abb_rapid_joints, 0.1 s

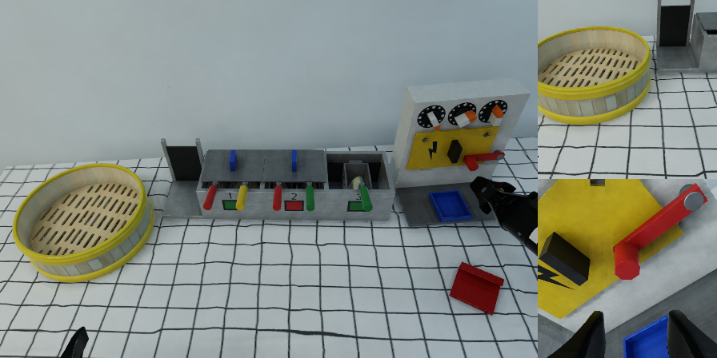R joints -14 115 -38 -28 -60 51, 451 -318 79, 95 19 -25, -2 -77 -63, 33. L joints 2 -1 0 -6 19 6, 178 292 165, 96 -2 -27, -3 -100 -2, 100. Camera 5 20 564, 71 3 -70, -1 -100 -5
T_ROB_R: MoveAbsJ [-14.1,114.9,-37.6,-28.4,-60.4,50.7], vmax, fine, tool0;
T_ROB_R: g_MoveTo 32.8;
T_ROB_L: MoveAbsJ [1.7,-0.9,-0.4,-5.7,19.4,6.2], vmax, fine, tool0;
T_ROB_L: g_MoveTo 99.8;

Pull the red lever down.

T_ROB_R: MoveAbsJ [-14.9,119.3,-41.5,-31.0,-64.2,54.2], vmax, fine, tool0;
T_ROB_R: g_MoveTo 31.1;
